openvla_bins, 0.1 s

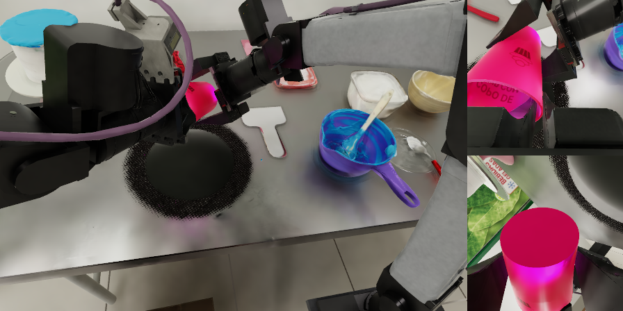R -82 -99 513, -80 25 55, 41 89 19, 72. L -74 -65 441, 38 -42 83, 92 20 -33, 7. Camera 502, 8 -61 -79

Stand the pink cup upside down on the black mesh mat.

128 128 128 128 128 128 161 128 128 128 128 128 128 95
